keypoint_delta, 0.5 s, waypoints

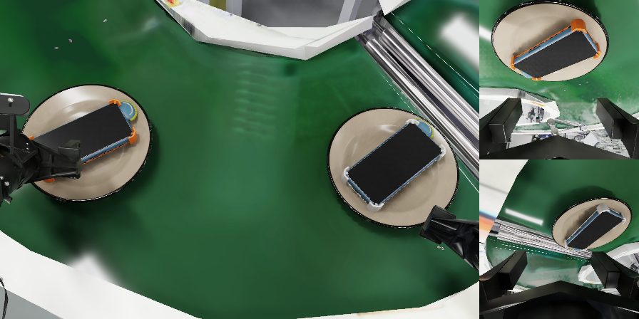R 332 673 202, 14 83 53, -92 -9 38, 83. L -265 681 324, 7 74 67, -99 0 11, 83. Camera 871, 3 91 41, 100 -3 0

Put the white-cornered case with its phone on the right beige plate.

R502502453493475552473476515 L500500500495501500504500499
